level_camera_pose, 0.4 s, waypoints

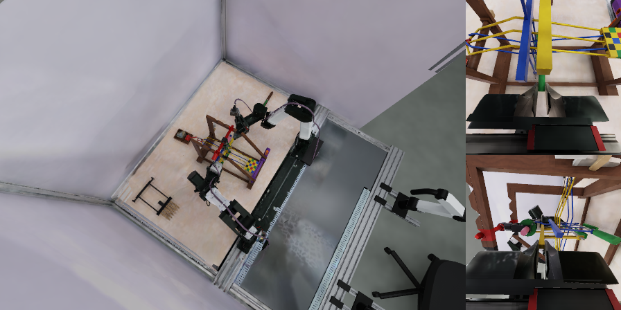R 14 1122 436, -85 -2 -53, -4 100 2, 12. L -70 1220 282, 42 38 82, 89 1 -46, 15. Camera 1298, 1 96 28, 100 -1 0
R504780359415498447496600502012 L482805321542538582589501454015

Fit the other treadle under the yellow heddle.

R504780359415498447496600502000 L482804320543537582588502453028
